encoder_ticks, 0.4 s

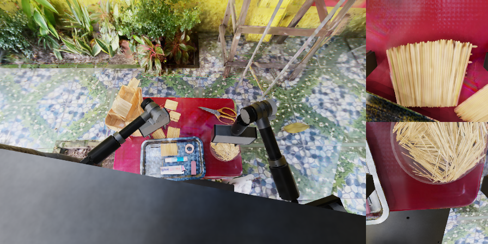R joints 113 -92 -119 -91 10 111 25, 401 -133 132, 1 0 -100, 10 -99 1, 82. L joints -89 -96 128 -90 6 93 -81, 446 208 14, 0 1 -100, 69 -72 -1, 82. Torso joints 479. Base. Head 10 66. Camera 145 14 880, 40 7 -91, 17 -99 0
3330,1005,696,1013,2158,3315,2334,82,1039,955,3501,1026,2115,3106,1123,82,479,0,0,2048,2162,2799

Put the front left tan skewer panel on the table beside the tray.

3330,1005,696,1013,2158,3315,2334,82,1039,957,3501,1029,2111,3097,1123,67,479,0,0,2048,2162,2798
